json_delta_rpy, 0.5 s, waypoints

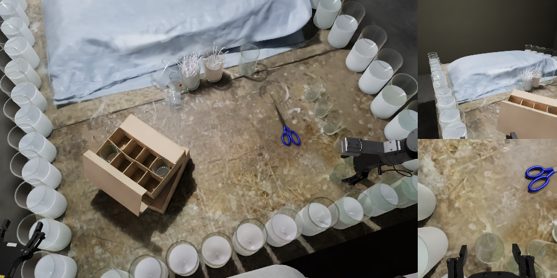R 318 -438 100, 17 37 -91, 92 -40 0, 70. L 363 427 294, 90 -36 -26, -37 -93 0, 70. Camera 119 56 1093, 38 -11 -92, -29 -96 0

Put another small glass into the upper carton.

{"right": {"position": {"x": -1.9, "y": -0.6, "z": -31.3}, "rotation": {"roll": 0.0, "pitch": 0.1, "yaw": -0.1}, "grip": 1.00}}
